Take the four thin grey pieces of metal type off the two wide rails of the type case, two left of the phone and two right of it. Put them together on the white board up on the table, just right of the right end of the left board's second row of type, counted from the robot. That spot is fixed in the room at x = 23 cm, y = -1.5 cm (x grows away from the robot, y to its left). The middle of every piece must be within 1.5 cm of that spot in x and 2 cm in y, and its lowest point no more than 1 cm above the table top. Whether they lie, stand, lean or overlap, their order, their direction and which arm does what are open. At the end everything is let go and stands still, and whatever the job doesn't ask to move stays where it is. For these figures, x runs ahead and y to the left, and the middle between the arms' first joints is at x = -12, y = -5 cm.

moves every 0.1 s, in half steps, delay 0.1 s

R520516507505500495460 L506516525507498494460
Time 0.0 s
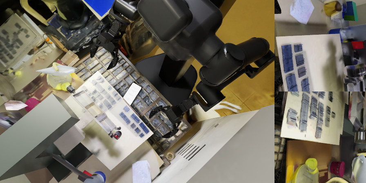C578 R449787349450559437422500562106e531715452 L523786264431557454445501584105e629717342

R541534515512500491460 L512532551511496487460
R551542516514500488460e482486521 L514536565515496486460e518486487
R550542512512498489460e472492521 L511540563515496486460e520492474
R548548513514496488460 L511544561512498483460
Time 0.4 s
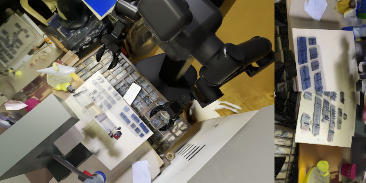C578 R457794352454567442422500562060e529714453 L526793275439567457442500582061e630715342

R547552515516498488462 L507544562513498485460
R542552510514498488475 L505544554513496486473e497514486
R539554509514500488488e481518497 L509550551513496485486e495520479
R537554509514500488500e477520497 L507552552512498483495
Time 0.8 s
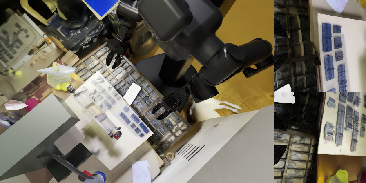C578 R465803355460576448421500562024e528715453 L528802285448576462440499580024e630717340

R536554505514498490500 L504554550513496485500
R532556506514500490500 L503554547513496486500e480528493
R532558505512500489500 L507556546513496485500e482530484
R528558505512504489500 L506558540513498485500
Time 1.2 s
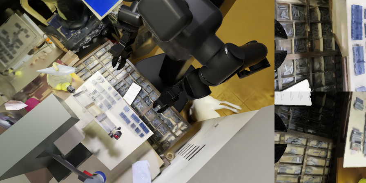C578 R473816357467584457421500561022e525720450 L531815296460586468437500578021e625722340

R528560505512506491500e492530475 L504560540513496485500
R530558503512508491500e488530476 L505560538513494485500
R528560504512506489500 L503562538513496486500e471534482
R527560502512508489500 L504562534513496486500e472536470
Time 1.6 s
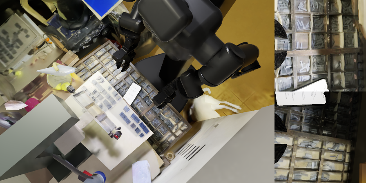C578 R479828358471590466424500565022e524726445 L532827305471593476434499575021e618728340

R523556503510508491500 L505558528511498485500
R516536498507504494500e481518488 L500536518508498490500
R511530502505504495500e472516495 L496530516e492516475
R506530501505502497500 L501532512e502512467
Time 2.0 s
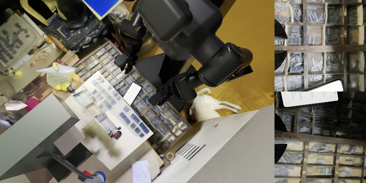C578 R482836358474593473427500569022e524730440 L533836310478596481433499574021e614733337

R511530502505502495500 L505532513501502498500
R510524500503502495500 L501524514
R506518501503502497500e479510497 L498520509501500498500
R506516501503502497500e473510500 L498516509e499510471
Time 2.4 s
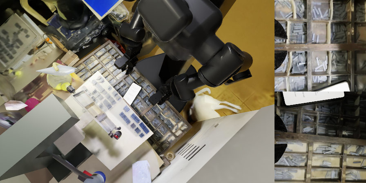C578 R484841359476594476429500570022e522732438 L534841312479596482433500575021e614734333

R502514500504500499500 L498514507e504508464
R504514501 L501514504
R506514501501502498500 L499514506502500500500
R504512501e479506499 L501514504
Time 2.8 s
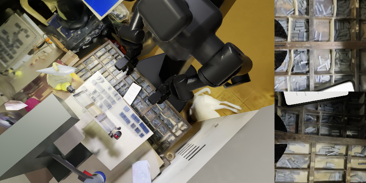C578 R485844359477595478429500571022e519734438 L534844313480596483433500574021e614736329

R502506500e478506503 L499508502e500504482
R497504503 Le502504483
hold
hold
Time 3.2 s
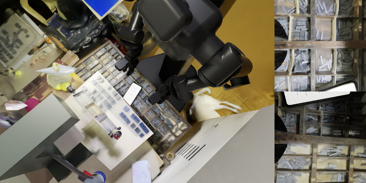C578 R485845359478595478430500571022e517734438 L534845314480597483433499574021e614736327

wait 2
R502506500502500500491 L500506498500498498491
R504512501502498500491 L500510498500496498491
R506514501501498498493 L496512499500496500493
R506514501 L498514499e498506482
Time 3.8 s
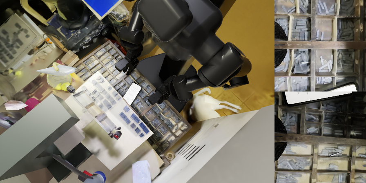C578 R486847359479595479429500571014e516735438 L534847314481597483432500573013e613737327

R502508500e478504503 L498508499e500504475
R504508499500498500500e475504506 L500508498500498500500
R498512500 L498510500
R502510500 L500508502
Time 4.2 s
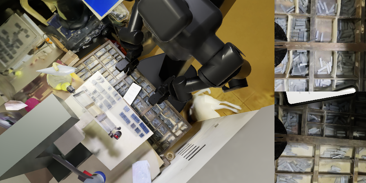C578 R486849359479595479429500570013e513736438 L534849313482597482431500572013e613738324

R502510500 L499508502
R502512500500498500500 L496512501500498500500e495506481
R502508500e485502499 L497508503e499506478
R500504498e484502502 L500504498
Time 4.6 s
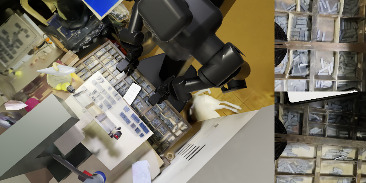C578 R487851360479596479428500570013e512736437 L534850313482597482430500571013e612738323

R498504499 L499504502
R500506500 L500506500
R500506500 L498506500
R500506500 L498504500
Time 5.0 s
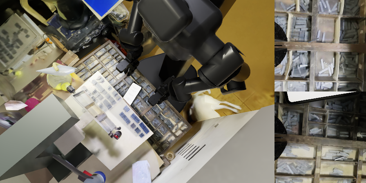C578 R486852359479596479428500569013e510736437 L534851313482597482430500571013e612739321

R500504498 L497504503e500502484
R501504498 L497504503e500502482
R500500500 L500500500
hold
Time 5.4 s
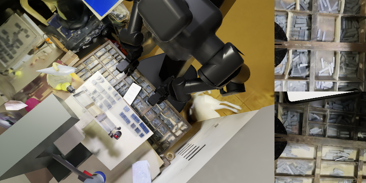C578 R486852359479595479428500569012e510737437 L534852314482597482430500571013e612739320

R500496502 L500498500
R500494502
R500496502
hold
hold
